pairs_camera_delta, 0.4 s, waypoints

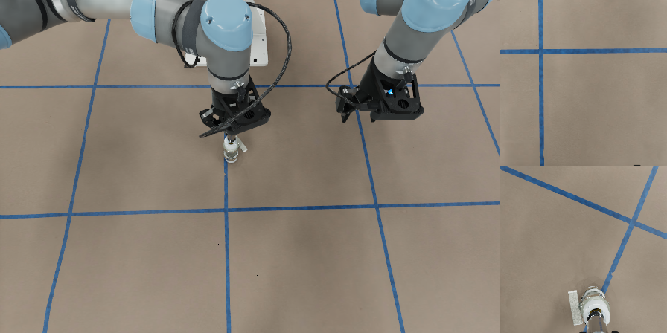R -45 -91 752, -5 41 91, -91 36 -21, 26. L 246 -111 729, -5 41 91, -100 1 -6, 65. Camera 812, 5 -41 -91

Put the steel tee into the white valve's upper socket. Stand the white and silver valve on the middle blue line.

R: position x=-2 y=+4 z=+9 rotation rx=+0.0 ry=-0.1 rz=+0.1 grip=-26 | L: grip=-1
